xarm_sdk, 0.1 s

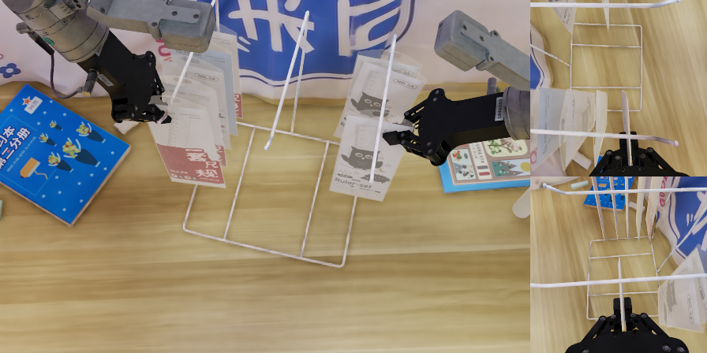R 477 -99 247, 11 77 -62, 98 -18 -5, 4. L 488 181 258, -9 -42 -90, -99 12 4, 4. Camera 139 42 884, 40 2 -92, 4 -100 0
right.set_servo_cartesian([477.3, -98.7, 246.5, -175.5, -51.3, 75.9])
right.set_gripper_position(46)
left.set_servo_cartesian([487.7, 180.6, 257.5, 177.3, -25.6, -95.9])
left.set_gripper_position(49)

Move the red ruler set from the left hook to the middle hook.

right.set_servo_cartesian([484.2, -98.8, 247.7, -176.2, -51.4, 76.8])
right.set_gripper_position(0)
left.set_servo_cartesian([487.7, 180.5, 256.3, 177.3, -25.5, -96.0])
left.set_gripper_position(0)
